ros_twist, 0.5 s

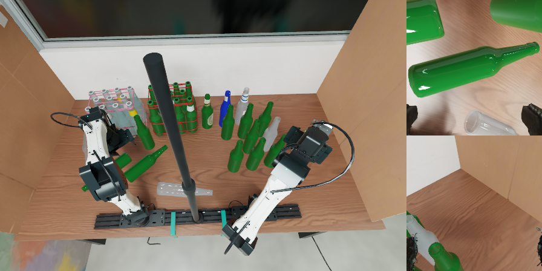R 168 -410 405, 67 -64 -38, -69 -72 0, 91. L 281 325 196, 12 -19 -97, 51 -83 23, 90. Camera -200 -23 1008, 55 -1 -84, -4 -100 -1

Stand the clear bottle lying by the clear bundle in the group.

right_twist: {linear: {x: 0.000, y: 0.000, z: 0.000}, angular: {x: 0.00, y: 0.00, z: 0.00}}
right_gripper: {position: 0.091}
left_twist: {linear: {x: 0.041, y: 0.134, z: -0.015}, angular: {x: 0.19, y: -0.22, z: -0.11}}
left_gripper: {position: 0.091}
